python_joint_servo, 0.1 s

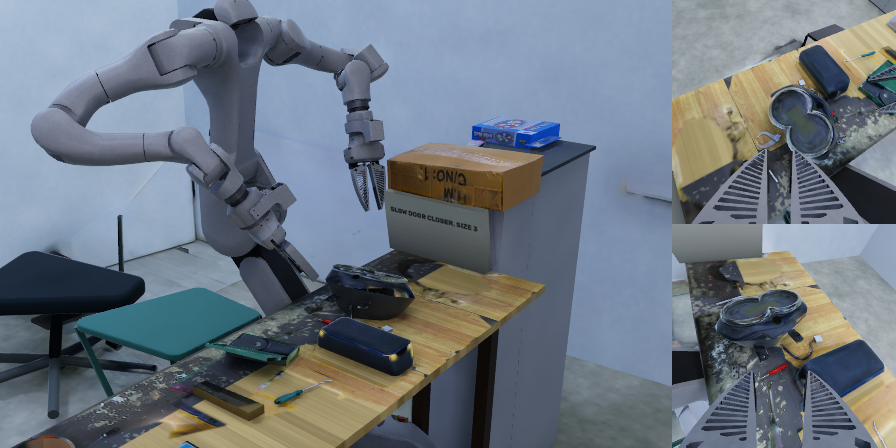R joints -150 -35 19 -159 0 -48 31, 260 -186 149, 49 36 -80, 72 -68 13, 66. L joints 51 69 40 -146 -128 67 58, 336 83 234, 28 -33 -90, -74 -67 2, 28. Camera 882 -1666 849, -33 88 -34, 94 35 0
right.servo_j([-2.612, -0.616, 0.323, -2.767, -0.007, -0.837, 0.541])
right.gripper.move(0.066)
left.servo_j([0.883, 1.198, 0.705, -2.555, -2.236, 1.165, 1.005])
left.gripper.move(0.028)

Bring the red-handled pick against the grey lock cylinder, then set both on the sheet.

right.servo_j([-2.600, -0.632, 0.305, -2.756, -0.004, -0.841, 0.549])
right.gripper.move(0.062)
left.servo_j([0.742, 1.141, 0.864, -2.525, -2.283, 1.124, 1.107])
left.gripper.move(0.027)
